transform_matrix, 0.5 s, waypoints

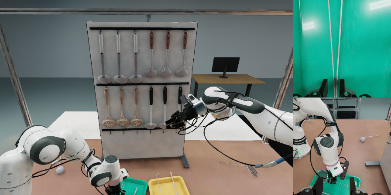R 411 -112 553, -2 84 -55, 100 2 -1, 42. L 337 206 26, 4 -1 -100, -22 -97 0, 21. Camera -394 -2 1057, 92 1 -38, 2 -100 0
right matrix: -0.002 1.000 -0.017 0.411 0.545 0.015 0.838 -0.112 0.838 -0.007 -0.545 0.553; gripper: 0.042
left matrix: 0.974 -0.225 0.037 0.337 -0.224 -0.974 -0.006 0.206 0.037 -0.003 -0.999 0.026; gripper: 0.021

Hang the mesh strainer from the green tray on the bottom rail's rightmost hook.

right gripper: 0.043
left matrix: 0.975 -0.220 0.039 0.337 -0.220 -0.975 -0.011 0.205 0.040 0.002 -0.999 0.018; gripper: 0.022
